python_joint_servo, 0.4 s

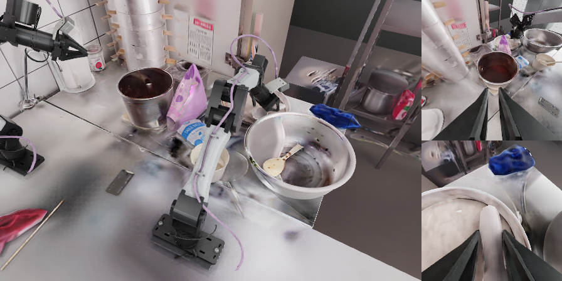R joints 3 149 134 -44 29 35, 614 -391 76, 47 -47 -75, -66 -75 6, 36. L joints -11 59 61 -35 27 16, 293 205 310, 65 -59 -48, -67 -74 1, 15. Camera -309 -545 783, 64 30 -71, 44 -90 2
right.servo_j([0.053, 2.595, 2.334, -0.772, 0.513, 0.602])
right.gripper.move(0.036)
left.servo_j([-0.184, 1.029, 1.069, -0.613, 0.479, 0.274])
left.gripper.move(0.015)

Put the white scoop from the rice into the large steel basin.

right.servo_j([0.062, 2.518, 2.388, -0.821, 0.556, 0.590])
right.gripper.move(0.000)
